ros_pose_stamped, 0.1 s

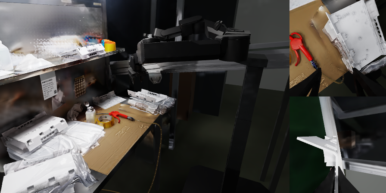R 622 -416 430, 34 -83 -45, -3 -48 87, 4. L 545 84 233, 16 -25 -96, -59 -80 11, 51. Camera -25 1170 626, 40 -84 -38, -90 -43 0
right_pose: {position: {x: 0.6222, y: -0.4156, z: 0.4299}, orientation: {x: 0.847, y: 0.075, z: 0.157, w: 0.502}}
right_gripper: {position: 0.0039}
left_pose: {position: {x: 0.5454, y: 0.0842, z: 0.2325}, orientation: {x: 0.942, y: -0.300, z: 0.114, w: 0.096}}
left_gripper: {position: 0.0512}

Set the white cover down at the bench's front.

right_pose: {position: {x: 0.6139, y: -0.3931, z: 0.4738}, orientation: {x: 0.859, y: 0.091, z: 0.194, w: 0.465}}
right_gripper: {position: 0.0000}
left_pose: {position: {x: 0.5454, y: 0.0841, z: 0.2324}, orientation: {x: 0.942, y: -0.301, z: 0.113, w: 0.096}}
left_gripper: {position: 0.0519}
